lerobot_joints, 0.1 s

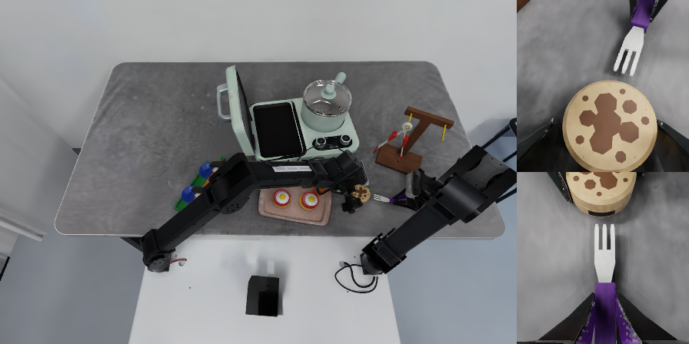R joints -53 98 54 -64 -30 -130, 188 -412 25, 14 52 -84, 96 -27 0, 15. L joints -67 145 112 -14 14 15, 217 -295 12, 5 -70 -71, -100 -8 0, 70. Camera -177 5 860, 49 2 -87, 2 -100 -1
{"right_j1.pos": -52.8, "right_j2.pos": 98.2, "right_j3.pos": 54.0, "right_j4.pos": -63.9, "right_j5.pos": -30.3, "right_j6.pos": -130.4, "right_grip.pos": 17, "left_j1.pos": -67.3, "left_j2.pos": 144.8, "left_j3.pos": 112.5, "left_j4.pos": -14.3, "left_j5.pos": 13.6, "left_j6.pos": 14.5, "left_grip.pos": 80}

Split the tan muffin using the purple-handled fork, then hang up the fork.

{"right_j1.pos": -52.8, "right_j2.pos": 98.2, "right_j3.pos": 54.0, "right_j4.pos": -63.9, "right_j5.pos": -30.2, "right_j6.pos": -130.4, "right_grip.pos": 0, "left_j1.pos": -67.4, "left_j2.pos": 144.8, "left_j3.pos": 112.9, "left_j4.pos": -14.1, "left_j5.pos": 13.7, "left_j6.pos": 14.5, "left_grip.pos": 79}
